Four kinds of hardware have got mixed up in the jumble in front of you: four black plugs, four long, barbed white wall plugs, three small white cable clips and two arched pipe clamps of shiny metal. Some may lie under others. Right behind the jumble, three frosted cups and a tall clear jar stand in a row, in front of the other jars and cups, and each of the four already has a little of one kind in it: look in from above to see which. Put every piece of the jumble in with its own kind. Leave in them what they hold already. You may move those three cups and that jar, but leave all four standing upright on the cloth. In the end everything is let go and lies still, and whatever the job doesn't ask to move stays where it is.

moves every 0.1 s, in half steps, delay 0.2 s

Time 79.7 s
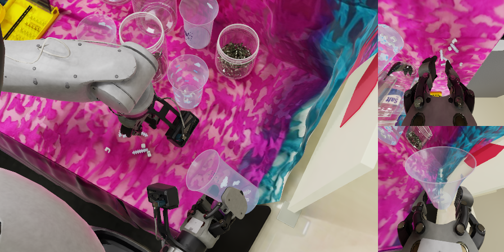C572 R519709284557513581555421474070e517667170 L474727319500600499450499413018e396650322

L498502508
L498502505
L498502505
hold
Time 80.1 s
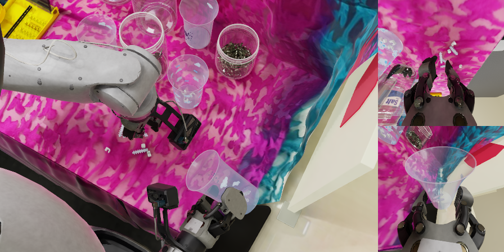C572 R519709284557513581555421473070e516667170 L474727320500600500450500413018e397649322

hold
hold
hold
L498512501500514500500
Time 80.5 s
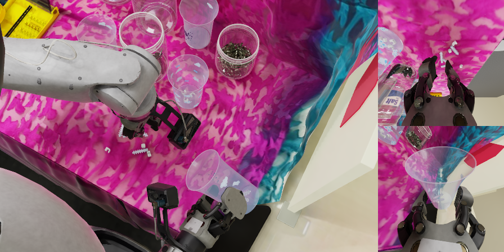C572 R519709284557513581555421473070e516667170 L474727320500600500449500414018e397648323

L495524503500530500500
L494534501500520500500
L497536502e508490507
L496534497e513488507
L498526501
